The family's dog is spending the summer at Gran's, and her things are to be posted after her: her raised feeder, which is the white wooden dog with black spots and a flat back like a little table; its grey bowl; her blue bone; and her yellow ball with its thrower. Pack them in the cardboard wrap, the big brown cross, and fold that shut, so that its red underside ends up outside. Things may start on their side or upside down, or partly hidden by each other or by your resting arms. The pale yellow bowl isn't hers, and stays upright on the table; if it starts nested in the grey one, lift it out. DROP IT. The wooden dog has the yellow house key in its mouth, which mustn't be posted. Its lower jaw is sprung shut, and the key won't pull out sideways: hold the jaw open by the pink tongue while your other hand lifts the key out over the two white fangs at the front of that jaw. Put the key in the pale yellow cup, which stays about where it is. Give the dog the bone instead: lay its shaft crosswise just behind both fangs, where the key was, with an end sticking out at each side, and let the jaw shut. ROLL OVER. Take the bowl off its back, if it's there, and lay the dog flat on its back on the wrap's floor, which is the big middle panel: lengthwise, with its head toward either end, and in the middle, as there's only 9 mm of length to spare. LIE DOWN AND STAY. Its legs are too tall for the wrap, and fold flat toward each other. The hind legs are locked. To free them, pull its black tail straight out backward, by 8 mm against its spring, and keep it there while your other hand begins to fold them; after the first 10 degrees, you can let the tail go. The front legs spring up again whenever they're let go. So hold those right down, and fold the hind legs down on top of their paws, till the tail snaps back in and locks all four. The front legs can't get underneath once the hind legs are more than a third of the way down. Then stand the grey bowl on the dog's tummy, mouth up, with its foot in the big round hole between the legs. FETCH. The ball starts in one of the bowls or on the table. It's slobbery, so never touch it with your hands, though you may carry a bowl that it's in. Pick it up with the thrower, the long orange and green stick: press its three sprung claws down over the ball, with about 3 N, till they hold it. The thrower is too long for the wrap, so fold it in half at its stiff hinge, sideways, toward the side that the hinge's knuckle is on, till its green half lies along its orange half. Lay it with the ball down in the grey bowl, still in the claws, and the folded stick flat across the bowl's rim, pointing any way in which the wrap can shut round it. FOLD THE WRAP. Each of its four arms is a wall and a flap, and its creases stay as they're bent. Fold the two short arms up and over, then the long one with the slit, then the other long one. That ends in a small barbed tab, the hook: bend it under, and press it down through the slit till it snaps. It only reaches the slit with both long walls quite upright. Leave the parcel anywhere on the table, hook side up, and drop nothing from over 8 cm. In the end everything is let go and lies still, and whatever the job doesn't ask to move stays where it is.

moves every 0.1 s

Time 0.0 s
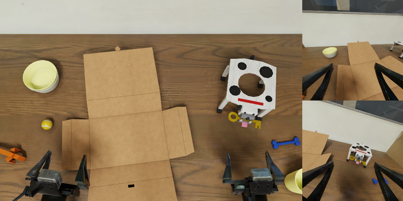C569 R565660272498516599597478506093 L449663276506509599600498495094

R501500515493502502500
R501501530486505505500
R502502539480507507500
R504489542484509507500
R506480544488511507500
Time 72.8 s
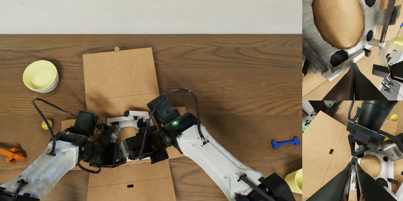C569 R487683275441577475461499592009 L485700269557582492582443496000

R510537499498502490500 L493506500500500506500
R510537498498502490500 L493506500500500506500
R510534498498502490500 L493506500500500506500
R511531498498502490500 L493506500500500506500
R511529499498502490500 L493506500500500506500
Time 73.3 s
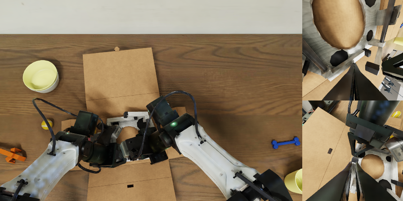C569 R487685275441577475461500592009 L485700269557582492582443496000

R511529499498502490500 L493506500500500506500
R510528499498502490500 L493506500500500506500
R510528499499502490500 L493506500500500506500
R510527500499502490500 L493506500500500506500
R511527500499502490500 L493506500500500506500
R511527500499502491500 L493506500500500506500
R511527500499502491500 L493506500500500506500
R511527500498502491500 L493506500500500506500
R511527500498502491500 L493506500500500506500
R510527500498502491500 L493506500500500506500
R510526500499502491500 L493506500500500505500
R511526500499502491500 L493506500500500505500
R511526500499502491500 L493506500500500505500
R511526500499502491500 L493506500500500505500
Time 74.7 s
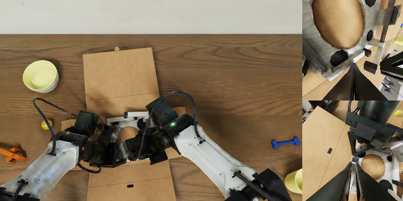C569 R487686274442577475461501592009 L485700269556582492582443496000

R511526500499502491500 L493506500500500505500
R500500500500500500500 L493506500500500505500
R500500500 L493506500500500505500
R499497501 L493506500500500505500
R499498501 L493506500500500505500
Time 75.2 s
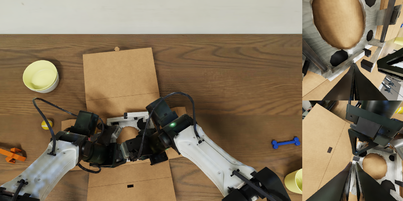C569 R488688274442578474461502592009 L485700269556582492582443496000

R500498501 L493506500500500505500
R500498501 L495504500500500504500
R500498501 L498502500500500502500
R500498501 L500500500500500500500
R500498501
R500498501
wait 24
R501505501500500498500
R502509501499501497500
R503511502499501496500
R504511502499501496500
R504514502499501494500
R505517502499502493500
R506519503499502492500
R506520502498502492500
R505519501498502493500
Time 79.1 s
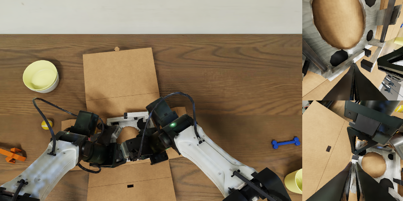C569 R488688275444579476462501592009 L485700269556582492582443496000

R504518501497501494500
R504518500497501494500
R503517500497501495500
R503516500497501495500
R503516500497501495500
